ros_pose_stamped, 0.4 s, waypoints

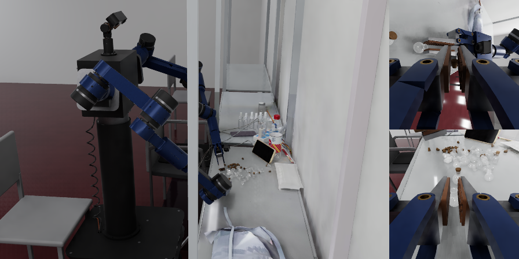R 477 -180 35, 17 93 -31, 98 -18 1, 8. L 461 -141 92, 21 -87 -44, -14 -47 87, 7. Camera 513 -1776 858, -10 93 -34, 99 10 0
right_pose: {position: {x: 0.4771, y: -0.1799, z: 0.0345}, orientation: {x: -0.621, y: -0.520, z: -0.453, w: 0.374}}
right_gripper: {position: 0.0084}
left_pose: {position: {x: 0.4607, y: -0.1411, z: 0.0915}, orientation: {x: 0.847, y: -0.005, z: 0.127, w: 0.516}}
left_gripper: {position: 0.0075}

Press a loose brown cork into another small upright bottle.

right_pose: {position: {x: 0.4769, y: -0.1788, z: 0.0328}, orientation: {x: -0.621, y: -0.519, z: -0.453, w: 0.374}}
right_gripper: {position: 0.0294}
left_pose: {position: {x: 0.4539, y: -0.1546, z: 0.0865}, orientation: {x: 0.786, y: -0.289, z: 0.317, w: 0.446}}
left_gripper: {position: 0.0026}
